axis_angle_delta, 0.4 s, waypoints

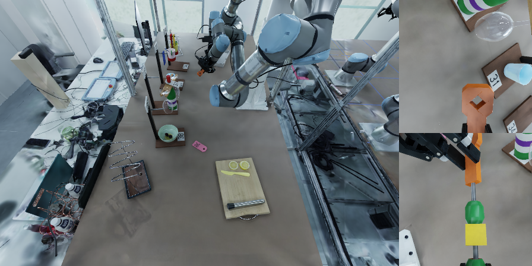R 335 -120 258, -2 47 -88, 85 -46 -26, 24. L 401 16 274, 33 -40 -85, 74 -44 50, 22. Camera 403 1107 996, 1 -59 -80, -100 -4 2

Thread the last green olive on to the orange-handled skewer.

right position: 1.5 2.7 0.3; rotation: -0.67 0.74 0.06 0.7; gripper: 0.0
left position: 0.0 0.0 -0.1; rotation: -0.01 0.66 0.75 0.3; gripper: 0.0
